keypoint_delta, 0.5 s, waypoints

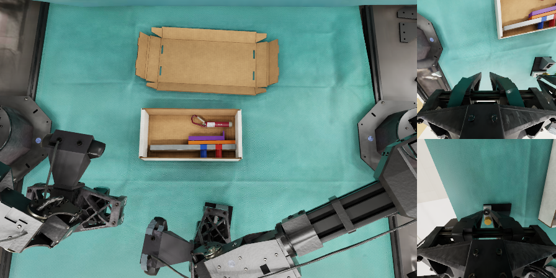R 6 638 -97, -11 99 1, 17 1 99, 19. L -206 560 -2, 2 99 17, 99 0 -15, 21. Camera 684, 2 98 20, 100 -2 0

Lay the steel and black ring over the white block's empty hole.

R503514499507502522500501485 L499500500497500501506501500
